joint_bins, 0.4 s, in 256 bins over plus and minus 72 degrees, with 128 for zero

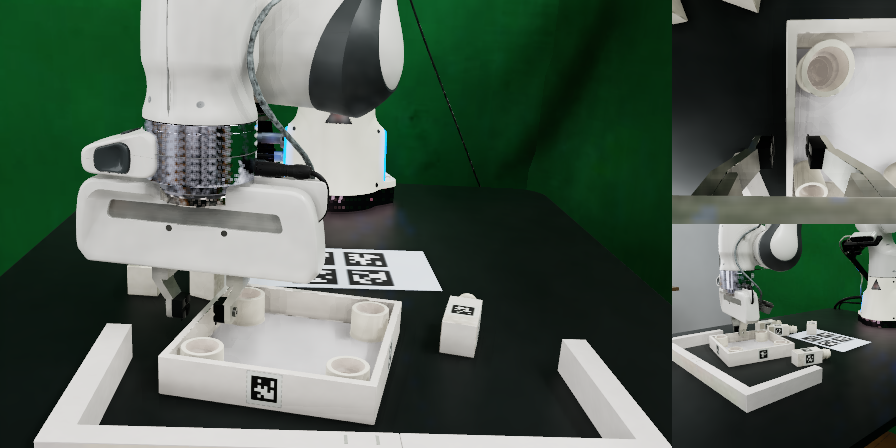R joints -8 30 -7 -132 14 163 32, 491 -154 40, -1 1 -100, 27 96 0, 26. Camera 1087 -109 289, -95 10 -28, 9 99 5

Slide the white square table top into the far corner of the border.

127 131 129 129 129 130 127 82
